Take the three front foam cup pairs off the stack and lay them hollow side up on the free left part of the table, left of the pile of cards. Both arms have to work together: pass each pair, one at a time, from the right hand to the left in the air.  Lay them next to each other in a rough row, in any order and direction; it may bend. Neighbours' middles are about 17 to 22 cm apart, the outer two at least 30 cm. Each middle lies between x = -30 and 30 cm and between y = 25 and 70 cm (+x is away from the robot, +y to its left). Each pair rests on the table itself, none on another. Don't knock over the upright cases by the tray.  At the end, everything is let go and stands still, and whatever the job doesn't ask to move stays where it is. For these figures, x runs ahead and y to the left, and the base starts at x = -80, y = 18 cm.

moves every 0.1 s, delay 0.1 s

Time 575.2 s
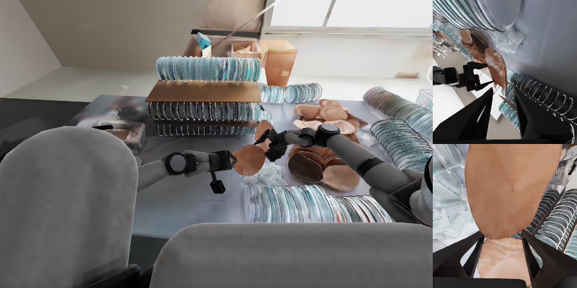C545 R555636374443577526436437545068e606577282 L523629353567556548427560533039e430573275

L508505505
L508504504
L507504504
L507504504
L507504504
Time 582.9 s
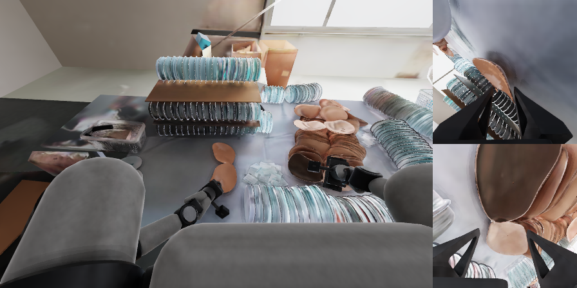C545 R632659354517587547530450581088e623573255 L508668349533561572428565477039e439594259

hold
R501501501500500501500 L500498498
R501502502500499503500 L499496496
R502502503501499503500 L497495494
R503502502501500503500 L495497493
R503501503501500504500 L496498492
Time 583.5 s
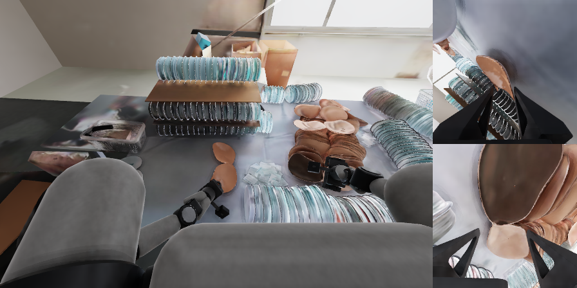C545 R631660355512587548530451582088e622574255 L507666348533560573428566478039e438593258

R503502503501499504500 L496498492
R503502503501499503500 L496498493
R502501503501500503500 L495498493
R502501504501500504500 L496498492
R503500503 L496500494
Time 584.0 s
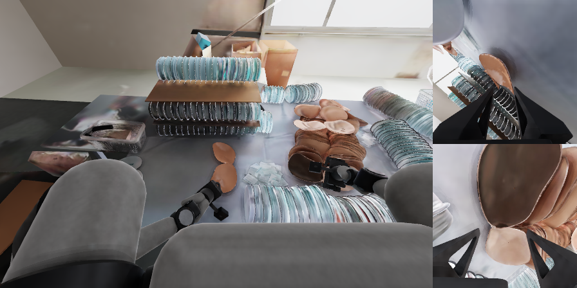C545 R631662356506587549530452582088e622575255 L506663345534559573428566479039e435591257

R503502503 L495501494
R501504505500500502500 L496500493
R502505505 L496499493
R502504505501500501500 L496500493
R501504505501499502500 L495500493
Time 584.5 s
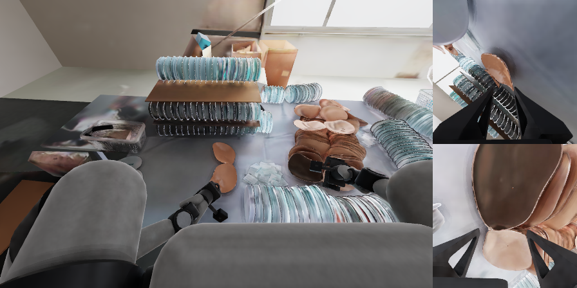C545 R632663358504587549531452582088e620577257 L506662343534559573428566479039e434589256

R501506505 L496500493
R503505505 L496500492
R500505505501500501500 L495499493
R500506504501499502500 L495499493
R501507504 L495499493
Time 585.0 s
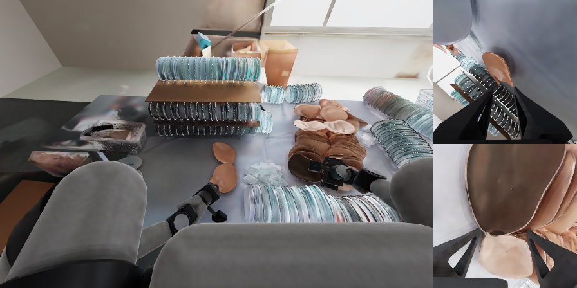C545 R632667360500587550531452582088e618579259 L504660341534559573428566479039e431587255

R502505505500500501500 L496499493
R500501504 L496502495
L497503497
L498503498
L498503498
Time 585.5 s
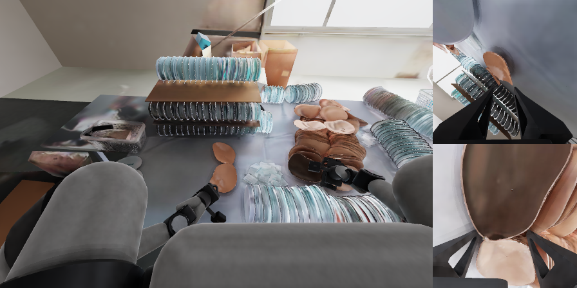C545 R632668361499587550531453582088e616581261 L504659340534560573428566479039e430586254

L498503498
L498503498
L498502498
L498501499
hold
hold
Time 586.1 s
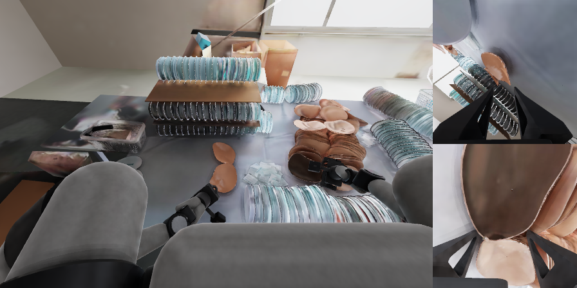C545 R632668361499587550531453582088e616581261 L503660339533561572428565478039e430586254

hold
R501500500500500500495
R501500500500500500495
R501500500500500500492
R500500500500500500492
R500500500500500500492
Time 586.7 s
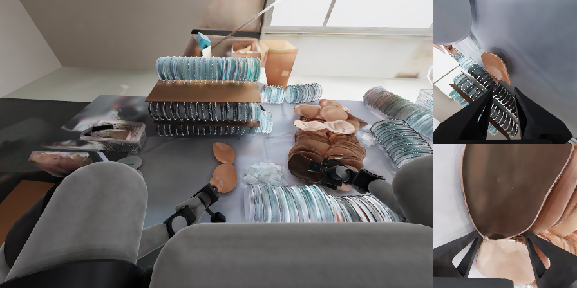C545 R632668361499587550531453582078e616581261 L503660339533561572428565478039e430586254

R500500500500500500492
R500500500500500500492
R500500500500500500492
R500500500500500500492
R500500500500500500495
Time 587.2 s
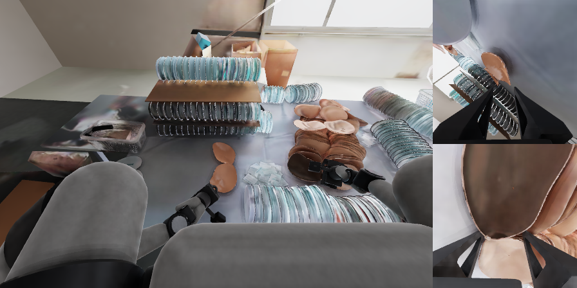C545 R632668361499587550531453582073e616581261 L503660339533561572428565478039e430586254

R500500500500500500495
R500497499501500500506
R500494497
R500496497
R503499498
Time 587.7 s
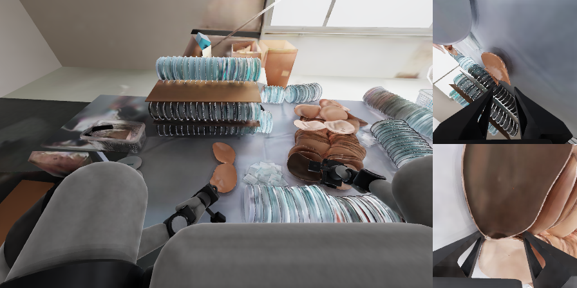C545 R631667361498587550530453583072e617580260 L503660339533561572428565478039e430586254

R503500498
R503500498
R503500498
R502500499
hold
hold
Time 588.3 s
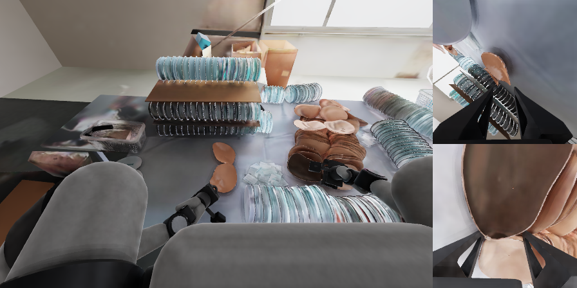C545 R632667360499587550531453583072e618579259 L503660339533561572428565478039e430586254

hold
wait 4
R500484496500500500490 L501494500500502500500
R501468493 L502487501500503501500
R493454492500497499490 L503481501500504501500
R485450490500495498490 L504477504501504501500
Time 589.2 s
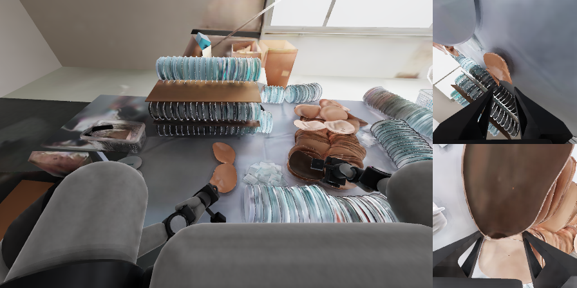C545 R630655358498586551532453582072e622573256 L504656338535561571427565479039e428583255

R462460494500490498490 L504474505501505502500
R450476495499488498490 L505472504501506502500
R439486500500485500490 L506468506502508502500
R437489504501483500490 L507468507502509502500
R441488511502479499490 L509471508502511502500
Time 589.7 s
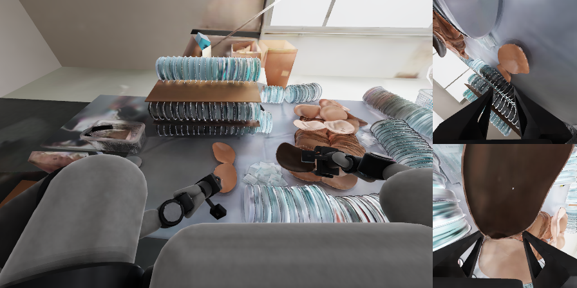C545 R608642358489585551514450586071e628561255 L507643340540561569424564488039e424576258

R441487515503476500490 L510473509502513503500
R444491515503474500490 L511476510503514503500
R450493515503474500490 L511476513504513502500
R458496515503475499490 L513480511503513501500e501487517
R459496516503474499490 L514482510503513501500e502488518
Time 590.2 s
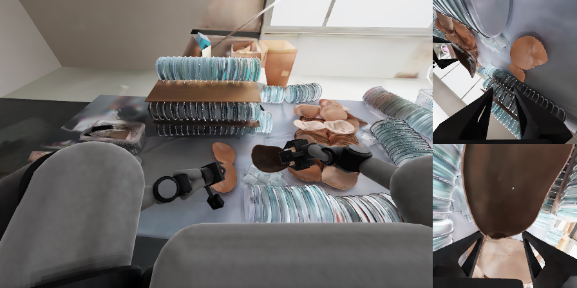C545 R581638364469583547476446581071e623570260 L512632344551562560420560506039e422568264

R459496516503474499490 L513483510503512501500
R460495516503475499490 L512484509503511501500
R461495515503476500490 L511487507503510500500
R464496514503477499490 L510488508503508500500
R471497511502481499490 L508490507502507500500
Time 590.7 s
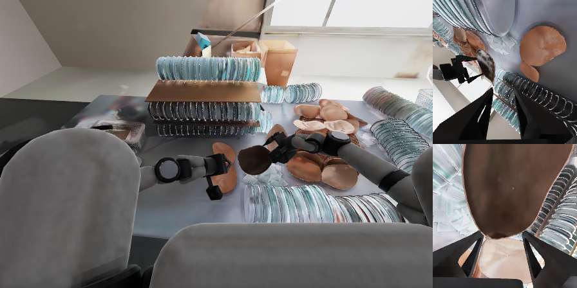C545 R563637371452581533444443560071e613576273 L517626347559562552421557522039e423564271

R475496509501485499490 L508490506502507500500
R486497505501492499490 L505493505502504500500
R492499501500496499490 L504495502
R497502498 L502498501
R497501498 L502498501
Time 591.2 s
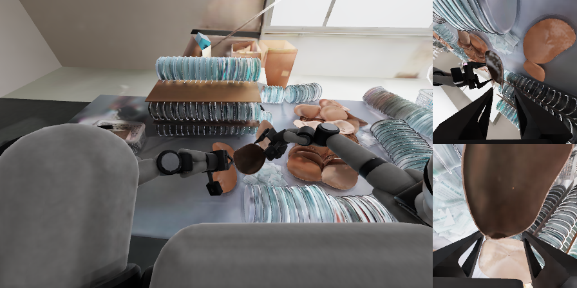C545 R555636374447581527436441550071e607576281 L519624348562561549422556528039e424564273

R498501499 L502498501
R498501499 L502498500
R499501499 L501498501
hold
hold
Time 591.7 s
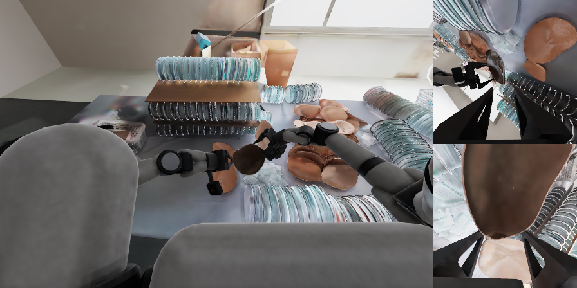C545 R555636374448581526435442549071e607576282 L519623348562561549423556529039e425565273

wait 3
L508506505
L514511509500500501500
L516511509
L509507504
L506508503
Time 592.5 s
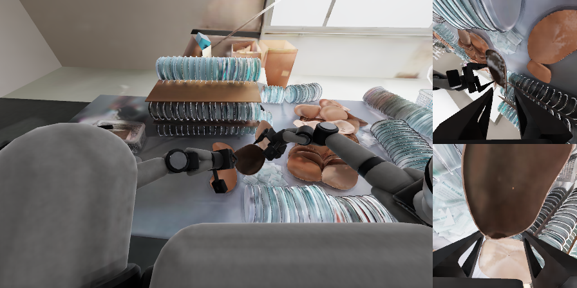C545 R555636374448581526434442549071e607576282 L525626352563560549423556530039e429569276

L505509504
L506509504500499502500
L505507503
L504507503
L504508502
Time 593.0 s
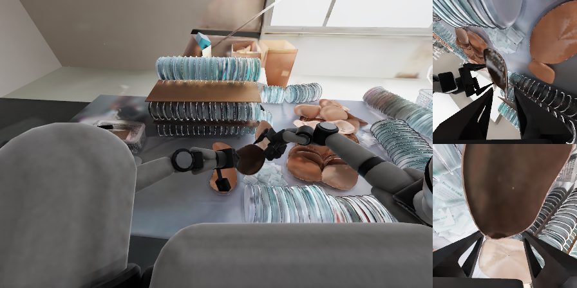C545 R555636374448581526434442549071e607576282 L527628354562560550422555530039e431572278

L504508502
L504507502
L502505500499500501461
L500503499499500501461
L499502499499500501476
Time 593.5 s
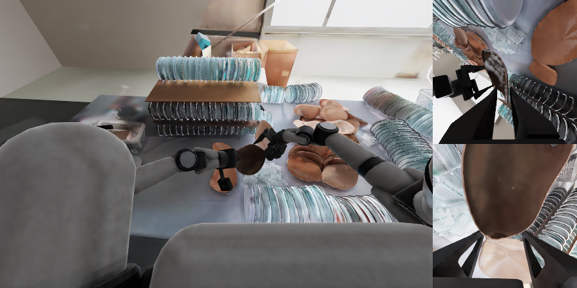C545 R555636374448582526434443549071e607576282 L528630356562561550422555530014e433574279

R498499500 L500502498
L501502497
L501502497
L501502498
L501501498
L501501498
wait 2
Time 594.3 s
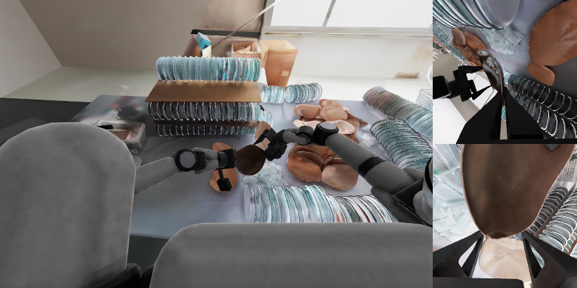C545 R555637374448582526434443549070e607576282 L528631356561562550421554530004e433574279

R500500500500500500520
R500500500501500500520
R500500500500501500514
L499498503
L499498504
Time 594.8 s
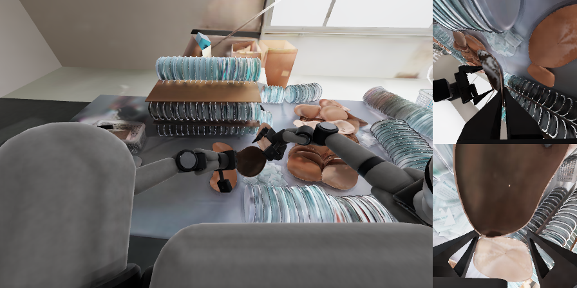C545 R555636374448582526434443549088e607576282 L528631355561562548421554530004e433574279

L499498503
L499499502
R508486497
R515472494500502500500
R529478491499512499500 L483503497499494499496
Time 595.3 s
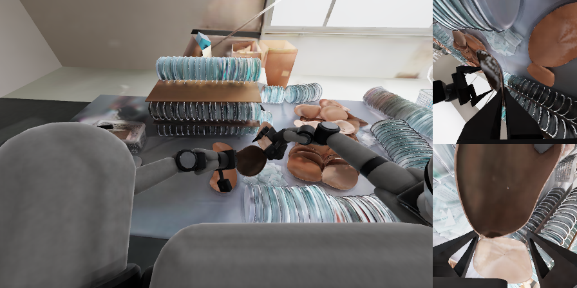C545 R556633373448581526435442549088e609575280 L529631355562562549422555530004e432574278

R537489490497521499500 L464509493498489499496
R543507486495524498500 L443518487497484500496
R543517484494525498500 L437518484496482498496
R538517485495526499500 L435515483496482497496
R535513488497525499500 L433515483497482497496
